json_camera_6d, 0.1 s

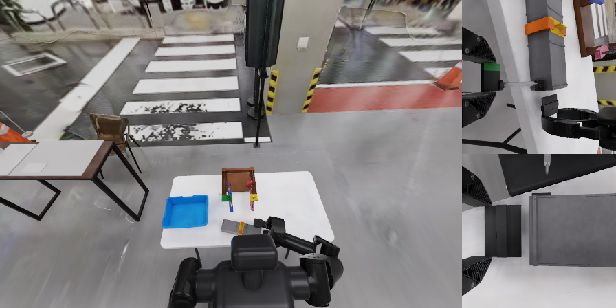R 271 560 1282, 4 64 76, 23 -75 62, 65. L 133 671 1185, 23 -34 91, 96 22 -16, 38. Camera 1376, -3 -65 -76
{"right": {"position": [0.271, 0.560, 1.282], "rotation": [-0.973, -0.151, 0.174, 0.228, -0.751, 0.620], "gripper": 0.065}, "left": {"position": [0.133, 0.671, 1.185], "rotation": [0.145, -0.915, -0.377, 0.963, 0.218, -0.159], "gripper": 0.038}}

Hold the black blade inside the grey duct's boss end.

{"right": {"position": [0.271, 0.559, 1.282], "rotation": [-0.974, -0.149, 0.173, 0.225, -0.753, 0.619], "gripper": 0.024}, "left": {"position": [0.138, 0.671, 1.189], "rotation": [0.123, -0.920, -0.372, 0.967, 0.196, -0.164], "gripper": 0.000}}
